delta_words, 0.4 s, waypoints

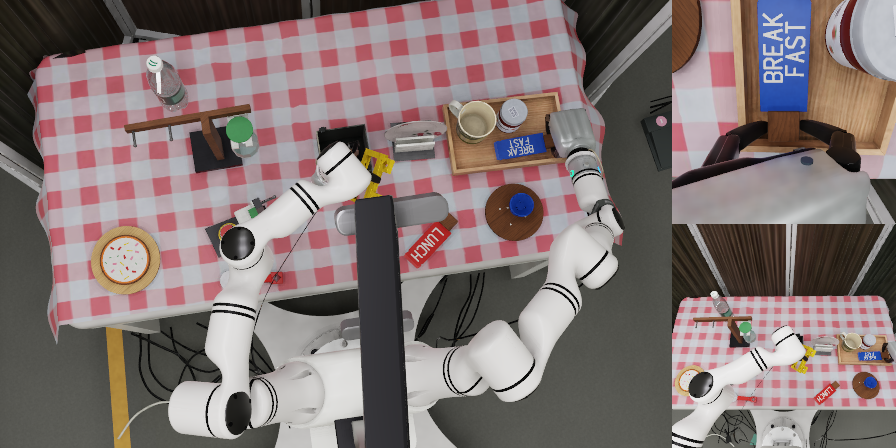R 474 1781 492, -6 100 -1, -16 0 99, 29, tips 2 74 129, 4 125 136, -8 89 82, -26 88 79, -46 93 78. L 62 1636 376, 81 58 -12, -50 78 38, 62, tips -3 56 133, -3 136 141, 9 85 83, 27 86 78, 45 93 75. Camera 1814, 0 99 17, 100 0 0

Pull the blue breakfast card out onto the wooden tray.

R right 2 tipaway 0 open 15t500497501i500503501m500500500l500500500 L right 0 tipaway 0 close 45t500500500i500500500
